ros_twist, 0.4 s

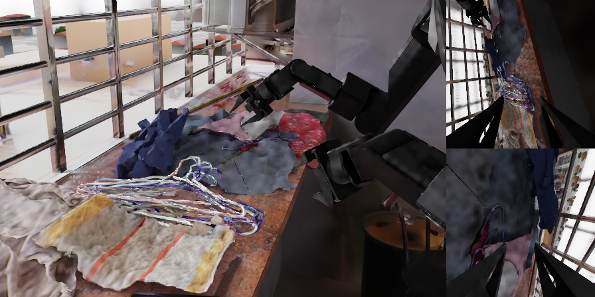R 537 -303 122, 75 1 -66, 66 -2 75, 49. L 249 151 135, 64 -55 -53, -51 21 -83, 62. Camera 132 1018 492, 31 -90 -32, -95 -32 0

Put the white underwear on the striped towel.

right_twist: {linear: {x: -0.105, y: -0.236, z: 0.020}, angular: {x: -0.01, y: 0.12, z: -0.14}}
right_gripper: {position: 0.059}
left_twist: {linear: {x: 0.000, y: 0.000, z: 0.000}, angular: {x: 0.00, y: 0.00, z: 0.00}}
left_gripper: {position: 0.061}
